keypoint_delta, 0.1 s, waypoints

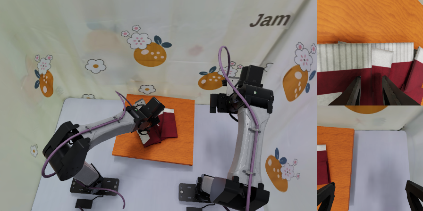R 267 619 381, 1 89 46, 100 0 -4, 90. L -25 804 407, 12 88 46, 87 -31 38, 26. Camera 916, 2 85 52, 100 -2 0

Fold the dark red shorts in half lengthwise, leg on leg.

L500502501497502497505499500
